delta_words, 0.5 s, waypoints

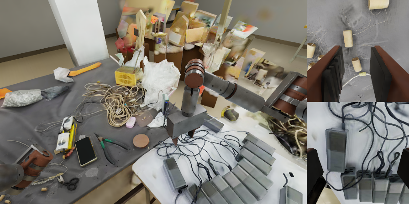R 118 513 371, 0 100 -1, 89 0 45, 72. L -722 645 276, 0 100 1, -48 -1 88, 24. Base. Camera 691, -1 65 76, 100 1 0

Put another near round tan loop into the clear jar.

R right 0 tipaway 0 L left 5 down 5 near 11 ccw 2 open 1 B500500501
